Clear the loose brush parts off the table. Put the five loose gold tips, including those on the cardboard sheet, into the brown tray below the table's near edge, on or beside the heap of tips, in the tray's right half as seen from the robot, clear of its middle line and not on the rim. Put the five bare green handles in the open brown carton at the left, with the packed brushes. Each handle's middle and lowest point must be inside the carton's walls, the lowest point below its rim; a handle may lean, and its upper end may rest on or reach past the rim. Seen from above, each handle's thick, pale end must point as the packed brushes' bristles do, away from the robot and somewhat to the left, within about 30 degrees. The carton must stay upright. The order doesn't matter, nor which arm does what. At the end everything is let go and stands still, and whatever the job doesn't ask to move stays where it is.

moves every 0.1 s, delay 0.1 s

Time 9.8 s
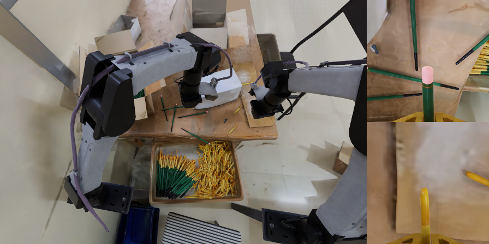C565 R566653321499600505598500520004 L494632328488599494522497403005

R468491449503478502500 L463428530509462489500
R468494450503478502500 L460437534510463490500
R467497450502478503500 L455446536509463490500
R466504451502478503500 L448461539509462491500
R466510452501478503500 L444470541509462492500
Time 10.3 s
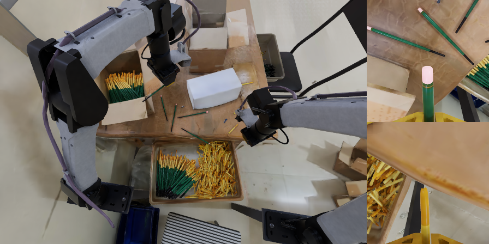C565 R554655297498600505588499547004 L475614342497600497565500424005

R466520455501479502500 L442477543510462493500
R467527458500480502500 L443481545511463494500
R469535462499481501500 L443488546511463495500
R474544461496482500500 L443497545509462496500
R480549461495484499500 L446514539506463497500
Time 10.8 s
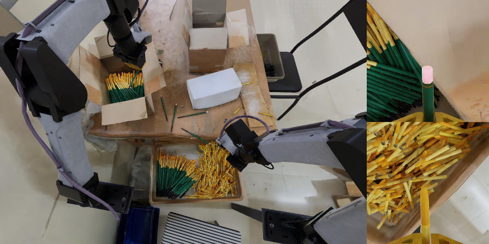C565 R539666280494599508570498571004 L449610359501600506594501466005

R482549465496485499500 L449526533503463498500
R486545471497488500500 L459533518501465499500
R491543474497490500500 L466537507500467499500
R498537479497493500500 L477539492498473500500
R501534482497495500500 L483539483496478500500
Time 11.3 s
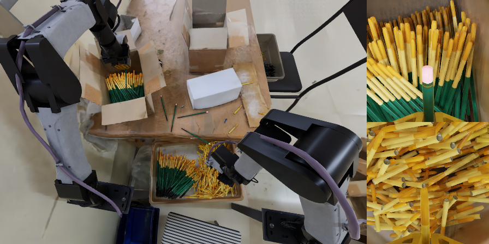C565 R533686269493600506556499583004 L431624369500600509600499509005

R503527486498497501500 L490529487498486500500
R504523489498498501500 L493517494501491501500
R503515491 L495506500503495501500
R503511493497499500500 L495502500502497501500
R500506495 L495497500502498501500
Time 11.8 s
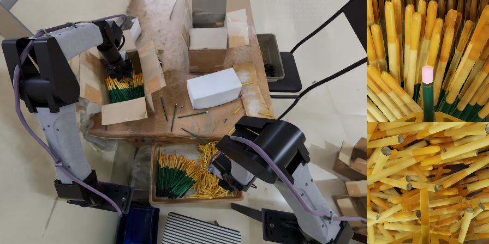C565 R535695265493600506554499584004 L429638365500600505597499523005

R498504497 L495496501
R497502498 L495495500
R497502499 L495495500
R497502499 L495495500
R497502499 L495495500
R497502499 L495493501
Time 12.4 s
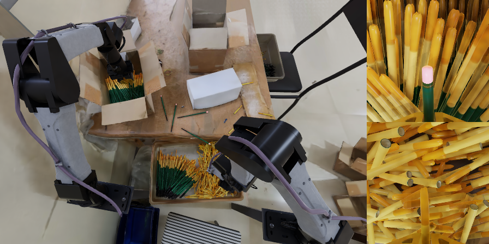C565 R535696264494600505554499584004 L429639365500600505597499523005

R497501500 L496492502
R497500501 L498492502
R498500501 L500492502
L500493502
L500495502
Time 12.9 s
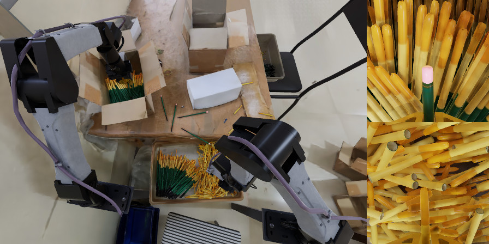C565 R534697264492600504553501585004 L427639365499600505597500525005

hold
hold
hold
R500500501500500500523 L501500500500500500523
R500500501500500500522 L501499500500500500523
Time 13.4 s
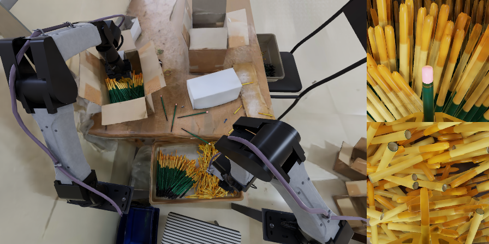C565 R534697264492600504553501585008 L427638365499600506597500525009

R500496500500500500513 L501493501500500500513
R500492499 L501487501
R501480501 L500474496501505500500
R502469504 L499462492502510499500
R505455516502498502500 L506457483503520499500
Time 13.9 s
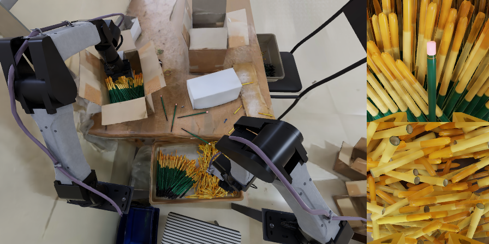C565 R535695263494600502553501585025 L427635363498600504597500524027

R511450523503497502500 L513460474503529499500
R517449531503495502500 L524474464499536499500
R519450533503493502500 L532485460497541500500
R522452535503492502500 L541492459496544500500
R521453539505490503500 L543494458495545499500
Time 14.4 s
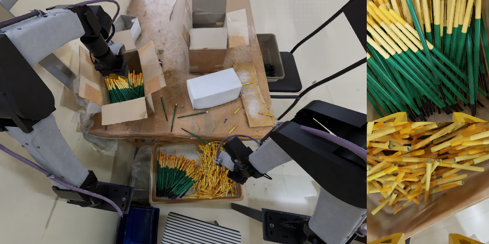C565 R543676271495600500552503585025 L432619353499600509600502490027

R519454545506489504500 L543494459496545499500
R520455546506489504500 L543496459497544499500
R521457548505489503500 L543499459496544499500
R523458549505489503500 L543501459496544500500
R523460552506489503500 L543506461496543500500
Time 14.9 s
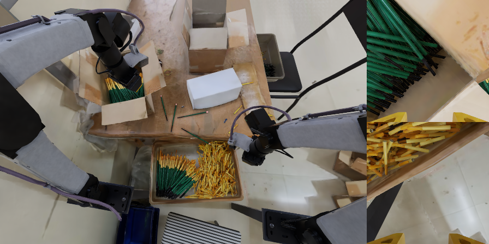C565 R554661286494600499546504588025 L447616338502600507581503441027

R524461552506489503500 L543508461496543500500
R525462552506489502500 L544512464496543500500
R526466551504490502500 L545515468497543499500
R527472548502490501500 L545519471497543499500
R527477545501491501500 L545522472496542500500
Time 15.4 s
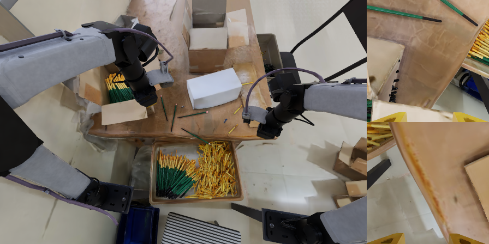C565 R565646307491600502538501592025 L464618325503600504540503408027

R525480542501491501500 L545526474496542500500
R523482541501492501500 L545533475495542501500
R521489536501493501500 L543542474493543503500
R520495533501494501500 L543547473493543504500
R516506525500495501500 L541550475494540504500
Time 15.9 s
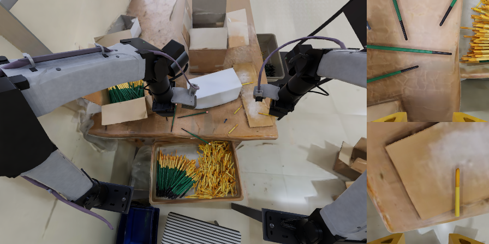C565 R576639324491600502531501595025 L482625317504600504489504401027

R513514519499496501500 L539551478494538503500
R507521510499497501500 L529552482495530503500
R504524504 L522553486495523502500
R502520502 L512547489495515501500
R501518497 L503545488494509503500
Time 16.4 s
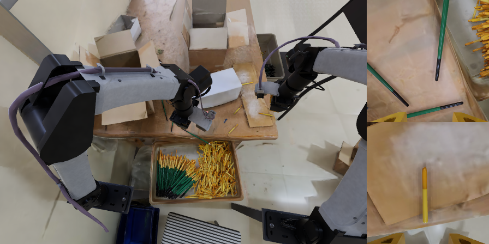C565 R580646331491600502527500596025 L495641313504600503453504412027

R500517493497500501500 L498538486493506503500
R500516491496500501500 L497533486493505503500
R500512491496500501500 L497525486494504503500
R500509491497500501500 L498521486494504503500
R500506492 L498520486494503503500
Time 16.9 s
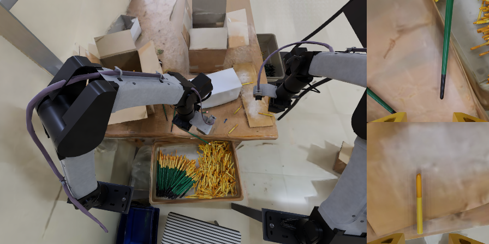C565 R580650332491600502526500597025 L495648313504600503450504413027

R500506492 L498520486494503503500
R500505493 L498520486494503503500
R500505493 L498520486494503503500
R500504494 L498516488495503502500
R501503496 L500508492496502500500
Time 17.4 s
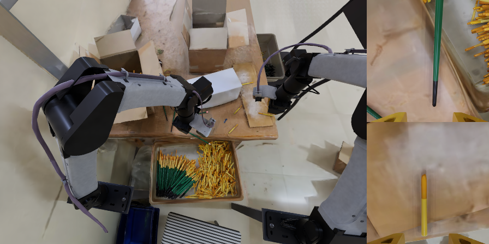C565 R580651330490600501526501597025 L495651311501600500449500414027

R501501498 L502502497
hold
hold
hold
hold
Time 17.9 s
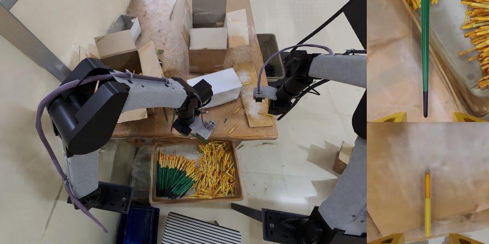C565 R580651330490599501526502596025 L495653310501600497448498415027

hold
R501510499500501500500 L504509501501501500500
R503520499500502500500 L508518500501502500500
R503527498 L506525499
R502528497 L503526498
R500521498 L500520500
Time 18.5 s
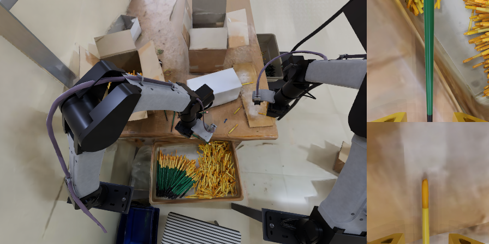C565 R581658330490599501527502596025 L497659310502600497447499416027

R500515500 L498515499
R500508501 L496509498
R500503501 L496505498
L497503498
L497502498
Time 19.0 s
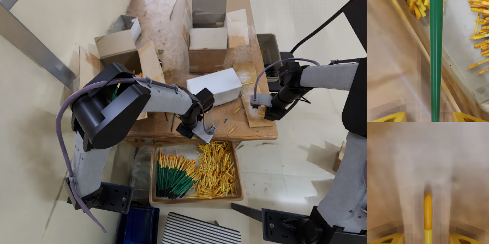C565 R581663329490599500527503596025 L497663310502600497446499416027

L497502498
L497502499
hold
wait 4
R500502499500501500494 L498502499500500501494
R500505497500500500494 L497504498500500501494
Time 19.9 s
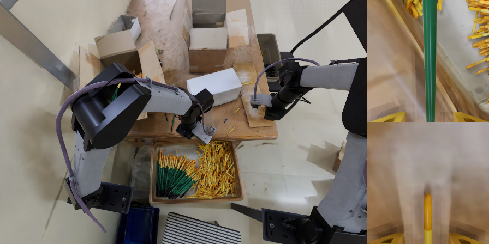C565 R581663329490599501527502596024 L497664310502600497446498416025

R500506495499500500489 L496506497500500501489
R499507493499500500489 L495507496500500501489
R499508492498500500491 L494507494499500501491
R499508491497500500494 L494507495498500501493
R499507492496500500495 L495506496498500501495
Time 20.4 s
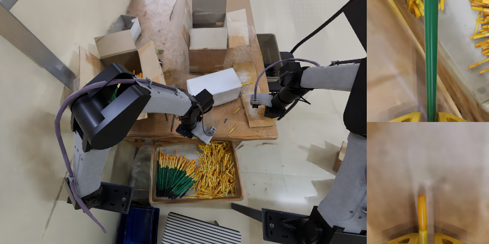C565 R581663330490599504528499596006 L497664310502600498446500416007

R500506492496500500495 L496504497
R500499494497500500500 L498498499
R500492497497500500500 L499491500
R500489498497500500504 L501484501
R500485500 L503478503500500500504
R501476505 L504460509502495497500
